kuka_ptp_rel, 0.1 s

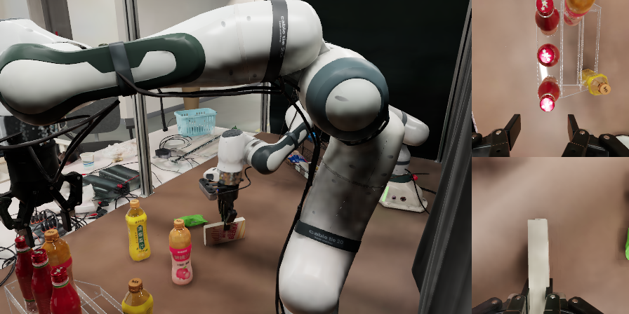R joints 45 62 19 -54 -20 118 7, 456 138 69, 4 5 -100, 81 -59 0, 19. L joints 14 -16 17 -114 5 99 38, 397 793 413, -2 0 -100, -15 -99 0, 60. Camera -169 1082 762, 49 -80 -35, -85 -53 0

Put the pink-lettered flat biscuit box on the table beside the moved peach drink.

R: PTP_REL {A1 -0.03, A2 -0.10, A3 0.01, A4 -0.15, A5 0.00, A6 0.04, A7 0.02}
R: GRIP(18.2)
L: GRIP(59.7)
